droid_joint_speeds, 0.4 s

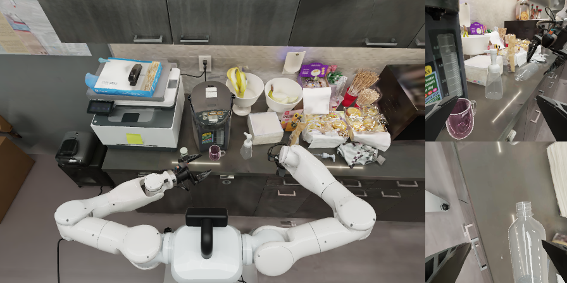R joints -130 20 122 -109 26 38 46, 461 -346 96, 40 -4 -92, 90 -20 40, 78. L joints 4 -15 20 -129 -73 -8 0, 405 35 178, 55 -82 -17, -83 -55 0, 86. Camera -174 -25 1209, 57 2 -82, 2 -100 -1

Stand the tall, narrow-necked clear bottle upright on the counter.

[-0.20, 0.57, 0.00, 0.46, -0.03, -0.16, 0.20, 0.10, 0.00, 0.00, 0.00, 0.00, 0.00, 0.00, 0.00, 0.01]
